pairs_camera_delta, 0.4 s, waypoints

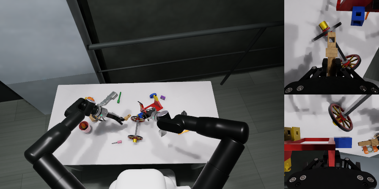R 26 115 1157, -37 -4 93, -84 44 -31, 12. L -132 157 1176, 65 33 68, 62 29 -73, 13. Camera 1277, 0 -46 -89

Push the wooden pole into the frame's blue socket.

R: grip=-12 | L: position x=+19 y=+5 z=-20 rotation rx=-5.4 ry=+6.2 rz=+7.0 grip=-13
